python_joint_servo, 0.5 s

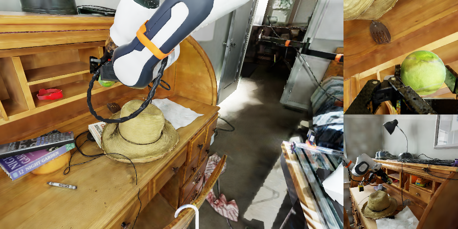R joints 43 44 -50 -105 22 175 39, 788 -73 226, 60 -36 -71, 67 72 21, 59. Camera 385 461 439, 24 -84 -48, -95 -31 6
arm.servo_j([0.747, 0.762, -0.877, -1.833, 0.386, 3.059, 0.681])
arm.gripper.move(0.059)

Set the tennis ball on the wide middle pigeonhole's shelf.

arm.servo_j([0.712, 0.685, -0.789, -1.943, 0.179, 3.411, 0.434])
arm.gripper.move(0.019)
